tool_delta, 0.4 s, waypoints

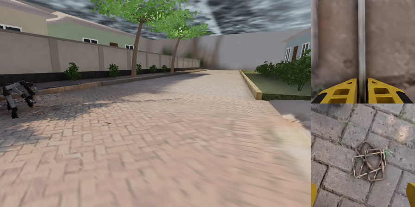R -1916 458 2618, 33 88 34, 70 2 -72, 93. L -2256 745 3010, 41 90 14, 29 1 -96, 7. Camera 759, 0 22 98, 100 0 0

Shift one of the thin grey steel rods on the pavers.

L518513396500495497493
